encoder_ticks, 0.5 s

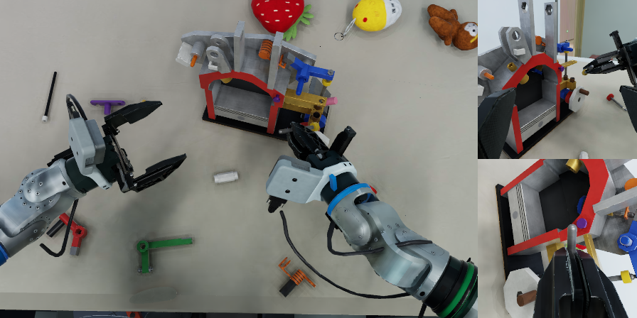R joints -44 -80 49 -39 24 25 -7, 324 -121 145, 85 44 -29, 45 -32 83, 5. L joints -33 79 -49 -12 -71 -28 -22, 306 55 180, 45 -89 10, -89 -45 1, 81. Camera 80 -42 663, 36 0 -93, 0 -100 0
1553,1134,2608,1602,2321,2336,1966,5,1677,2946,1488,1909,1243,1725,1797,81

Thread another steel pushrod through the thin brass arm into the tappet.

1587,963,2619,1597,2139,2301,1916,0,1677,2946,1488,1909,1243,1725,1797,82
